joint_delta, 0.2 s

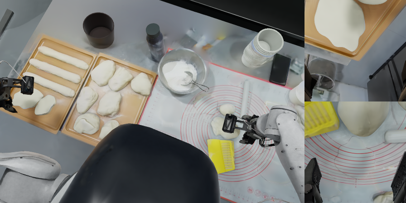R joints -9 -25 4 -98 -26 -57 68, 396 -324 111, -1 8 -100, 100 5 0, 95. L joints 77 29 -31 -98 55 -40 2, 177 615 141, 0 0 -100, -89 -45 0, 112. Camera 160 -5 1024, 23 9 -97, 36 -93 0

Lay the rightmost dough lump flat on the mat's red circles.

R815515151504469497340501 L500500500500500500500501
